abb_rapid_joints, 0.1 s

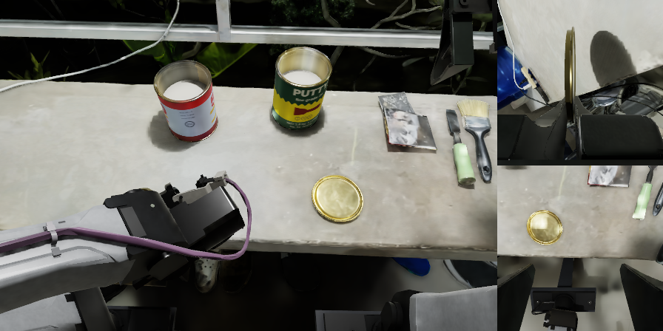R joints -10 87 111 -86 -4 -10, 284 -274 312, 47 0 -88, 2 -100 1, 87. L joints -55 70 31 -51 -50 3, 180 202 89, 64 43 -64, -55 -33 -77, 6. Camera -9 -7 586, 50 2 -87, 2 -100 -1
T_ROB_R: MoveAbsJ [-10.2,86.9,110.9,-86.4,-4.4,-10.3], vmax, fine, tool0;
T_ROB_R: g_MoveTo 87.0;
T_ROB_L: MoveAbsJ [-55.1,69.5,31.5,-50.7,-50.1,3.2], vmax, fine, tool0;
T_ROB_L: g_MoveTo 6.4;

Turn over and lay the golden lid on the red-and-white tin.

T_ROB_L: MoveAbsJ [-53.7,66.8,32.0,-50.6,-49.3,4.0], vmax, fine, tool0;
T_ROB_L: g_MoveTo 0.0;
